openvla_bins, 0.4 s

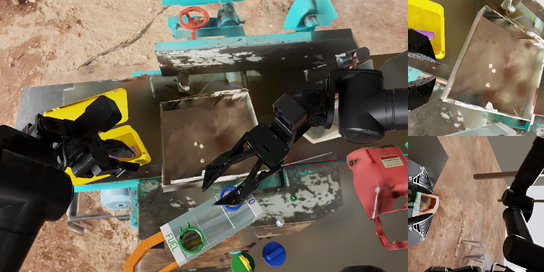R 14 113 579, -76 65 -4, -62 -70 35, 31. L -165 58 716, 44 18 88, 49 77 -40, 24. Camera 757, 0 -48 -88

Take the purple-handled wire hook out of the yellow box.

94 78 121 117 105 132 85 94 106 170 111 98 149 65
